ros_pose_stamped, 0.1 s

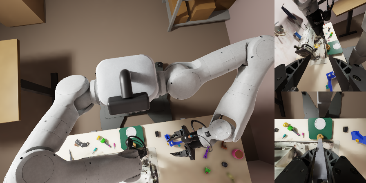R 287 -35 162, 0 0 -100, 0 100 0, 16. L 281 154 260, 25 -75 -61, -92 1 -40, 59. Camera 113 18 1047, -16 2 -99, 14 99 0
right_pose: {position: {x: 0.2868, y: -0.0349, z: 0.1621}, orientation: {x: 0.002, y: 1.000, z: -0.001, w: 0.002}}
right_gripper: {position: 0.0160}
left_pose: {position: {x: 0.2808, y: 0.1537, z: 0.2598}, orientation: {x: 0.567, y: -0.694, z: 0.415, w: 0.157}}
left_gripper: {position: 0.0592}

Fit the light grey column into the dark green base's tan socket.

right_pose: {position: {x: 0.2862, y: -0.0350, z: 0.1579}, orientation: {x: 0.002, y: 1.000, z: -0.002, w: 0.001}}
right_gripper: {position: 0.0000}
left_pose: {position: {x: 0.2808, y: 0.1537, z: 0.2599}, orientation: {x: 0.567, y: -0.694, z: 0.415, w: 0.157}}
left_gripper: {position: 0.0599}
